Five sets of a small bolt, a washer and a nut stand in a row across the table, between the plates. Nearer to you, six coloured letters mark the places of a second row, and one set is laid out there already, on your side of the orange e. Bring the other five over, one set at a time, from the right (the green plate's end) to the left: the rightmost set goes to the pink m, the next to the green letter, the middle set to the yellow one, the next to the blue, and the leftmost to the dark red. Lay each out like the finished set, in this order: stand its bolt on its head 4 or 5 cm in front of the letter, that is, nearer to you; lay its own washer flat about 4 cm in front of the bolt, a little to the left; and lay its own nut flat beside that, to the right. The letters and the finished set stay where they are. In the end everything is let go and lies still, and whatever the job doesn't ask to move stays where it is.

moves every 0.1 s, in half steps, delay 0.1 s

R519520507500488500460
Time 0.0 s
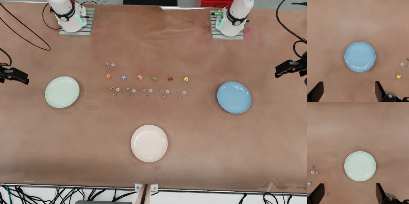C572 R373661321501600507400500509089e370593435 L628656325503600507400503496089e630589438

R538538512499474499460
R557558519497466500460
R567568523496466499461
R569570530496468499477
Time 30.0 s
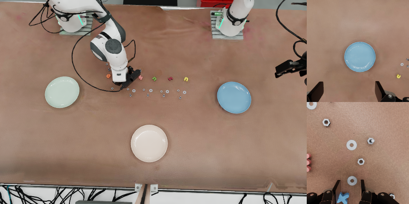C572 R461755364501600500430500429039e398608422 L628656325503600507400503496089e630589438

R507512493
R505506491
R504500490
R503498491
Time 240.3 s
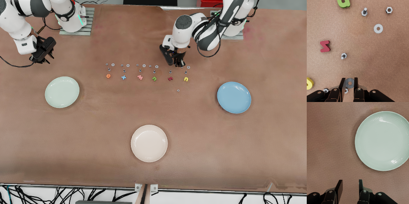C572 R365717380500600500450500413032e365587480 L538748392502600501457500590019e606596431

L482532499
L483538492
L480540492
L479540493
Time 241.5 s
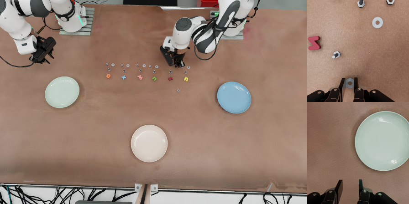C572 R365717380500600500450500413032e365587480 L540754393502600501457500590019e603599428

L473520488
L473520488
L476520491
L484516493
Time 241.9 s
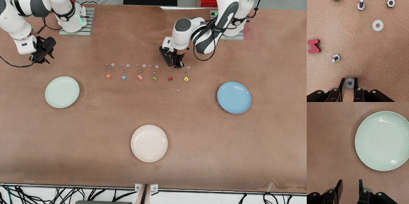C572 R365717380500600500450500413032e365587480 L538755392501600500457501590019e602600427

L490510496
L497502497
hold
L504498501
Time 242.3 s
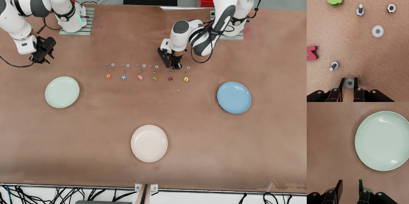C572 R365717380500600500450500413032e365587480 L536757391500600500457500590019e600601425

L504498501
L504498501
L504498501
L504498501
L504498501
L504498501
L504498501
L504498501
L504498501
L504498501
L504498501
L504498501
L504498501
L504498501
L504498501
L504496501501500499514
L504496501501500499514
L504494501501500499514
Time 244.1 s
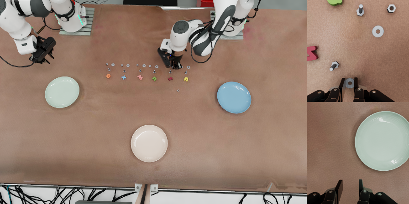C572 R365717380500600500450500413032e365587480 L536757391500600500457500590026e600601425

L504492501501500499506
L500472500
L500454500
L500434492
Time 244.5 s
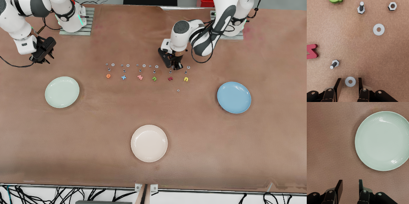C572 R365717380500600500450500413032e365587480 L537757391501600500457500590033e601601426

L498418482
L503426456
L507442432
L504462426
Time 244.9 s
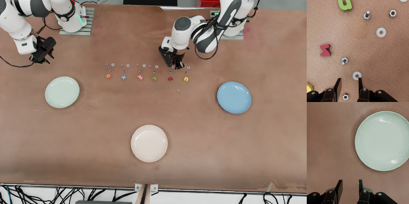C572 R365717380500600500450500413032e365587480 L538749387501600499457502590033e605598429

L498478418
L492488412506500503500
L490496410506500503500
L485504406507502504500
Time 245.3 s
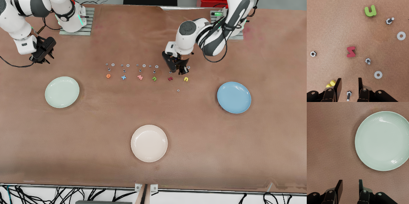C572 R365717380500600500450500413032e365587480 L542744375502600497456504590033e608597428

L484510407509502503500
L481514413509502503500
L477514431509502503500
L475522445507502504500
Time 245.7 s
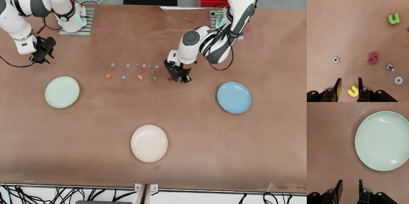C572 R365717380500600500450500413032e365587480 L544744361502600497456503590033e608600422

L475528457507502504500
L477532464506502503500
L478530465506502503500
L478526468506504503500
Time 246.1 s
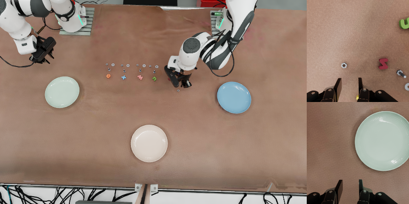C572 R365717380500600500450500413032e365587480 L544747357501600498455502589033e607603418

L480524469504504501500
L478522471504504501500
L481522471
L481522471
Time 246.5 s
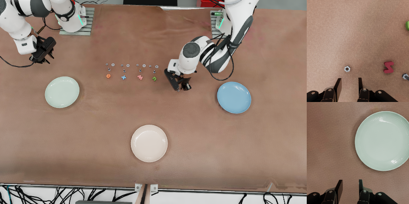C572 R365717380500600500450500413032e365587480 L544749355501600499455501589033e606604416

L482518475
L481514479
L481510482
L481508485
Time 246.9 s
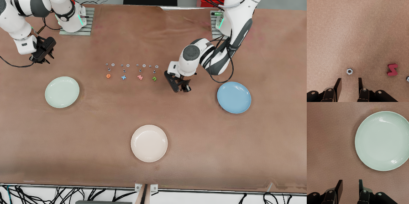C572 R365717380500600500450500413032e365587480 L544750353501600499455501589033e606606414

L481508485
L484508488
L487508493
L490506499
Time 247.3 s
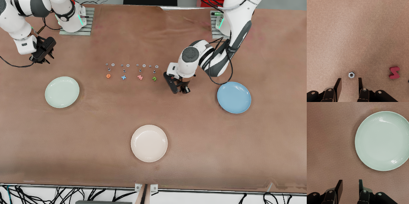C572 R365717380500600500450500413032e365587480 L542751351501600500457500590033e605607413

L494502503
L496498504
L499494504
L500494503
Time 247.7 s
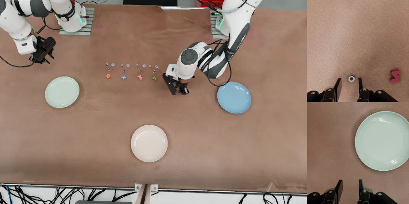C572 R365717380500600500450500413032e365587480 L541752351501600501457500590033e605608412

L502494504
L503496503
L503496503
L503496503
L503496503
L503496503
L503496503
L503496503
L503496503
L503496503
L503496503
L503498503
L503498503
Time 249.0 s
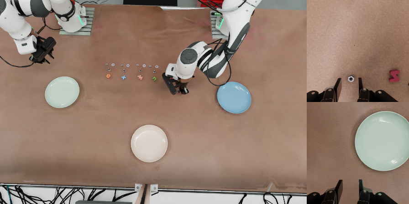C572 R365717380500600500450500413032e365587480 L541752351501600500457500590033e605608412

L503500503
hold
hold
hold
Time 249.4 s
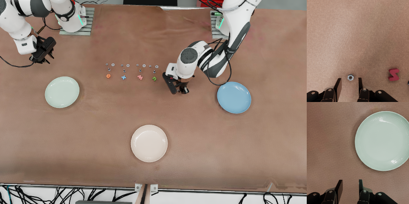C572 R365717380500600500450500413032e365587480 L542751351501600500457500590033e605608412

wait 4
L497506500
L499510499
L499516499
L497520500
L496526499
L493530499
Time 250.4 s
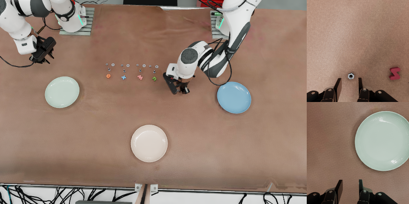C572 R365717380500600500450500413032e365587480 L543752352502600501457500590033e605608413

L491530495
L490532493
L489532492
L489532492
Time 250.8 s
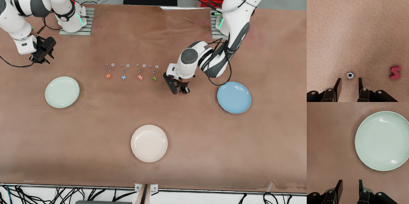C572 R365717380500600500450500413032e365587480 L543753352502600501456500590033e605608412

L487530493
L486528492
L487526490
L487524490
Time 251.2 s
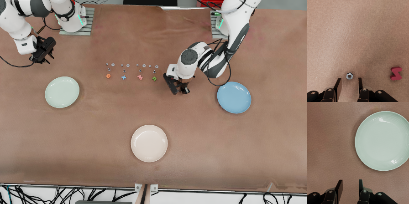C572 R365717380500600500450500413032e365587480 L543754352502600501456500590033e604609412

L488524489
L488524489
L490522490
L493516490
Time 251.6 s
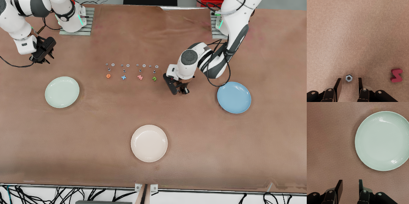C572 R365717380500600500450500413032e365587480 L543756352501600501456499590033e604609411

L494508489
L496500490
L500498494
hold
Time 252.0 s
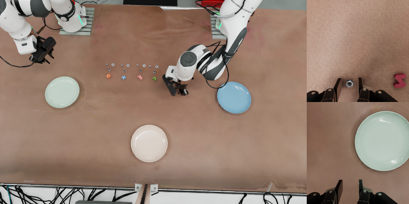C572 R365717380500600500450500413032e365587480 L541758351500600500457500590033e603611410

hold
L503498503
L503498503
L503498503
L503498503
L503498503
L503498503
L503498503
L503498503
L503498503
L503498503
L503498503
L503498503
L503498503500500500467
L503498503500500500467
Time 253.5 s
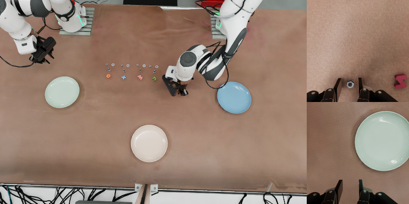C572 R365717380500600500450500413032e365587480 L541758351500600500457500590031e603611410

L503498503500500500469
L503500503500500500485
L501500501500500500489
L501500501500500500489
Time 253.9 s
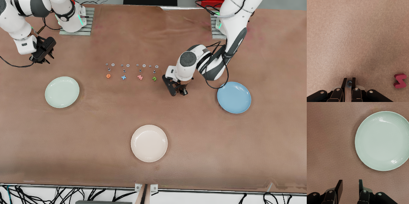C572 R365717380500600500450500413032e365587480 L541758351501600500457500590012e603611410

L501500501500500500489
hold
hold
hold
hold
hold
L501498501
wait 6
L500484500
L499470499
L499446501
L497424503
L487426531
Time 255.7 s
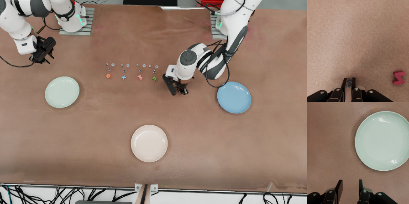C572 R365717380500600500450500413032e365587480 L542755351502600500457501590012e604609411

L476436560
L472454573
L467472587504498504490
L465484591504498504490
